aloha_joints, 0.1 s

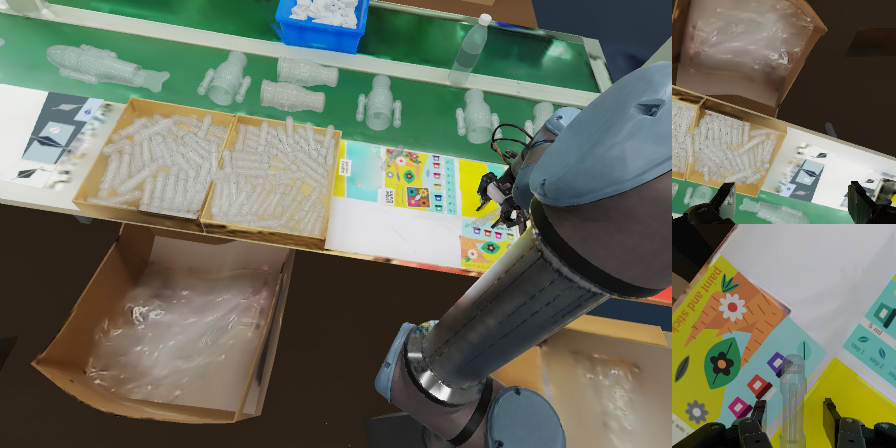R joints 45 -76 124 -137 -90 27, 423 -541 22, -1 0 -100, 95 32 0, 49. L joints 72 -126 112 -103 -81 -16, 377 370 423, 49 1 -87, -2 100 0, 88. Camera 75 2 757, 45 -19 -87, -21 -97 11
[1.264, -2.202, 1.946, -1.792, -1.406, -0.281, 1.00, 0.783, -1.324, 2.157, -2.394, -1.564, 0.471, 0.55]

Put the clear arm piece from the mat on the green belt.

[1.264, -2.202, 1.946, -1.792, -1.406, -0.281, 1.00, 0.781, -1.316, 2.161, -2.406, -1.564, 0.469, 0.09]
